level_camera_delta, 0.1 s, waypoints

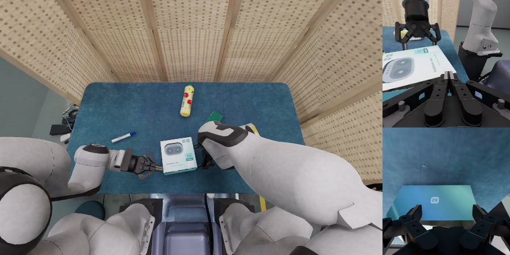R 30 780 141, -56 82 -10, 18 0 -98, 85. L -152 732 76, 92 35 -14, -11 -10 -99, 1. Camera 862, 0 93 36, 100 0 0

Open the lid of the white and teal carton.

R492502502500500500500 L505500500499500496499
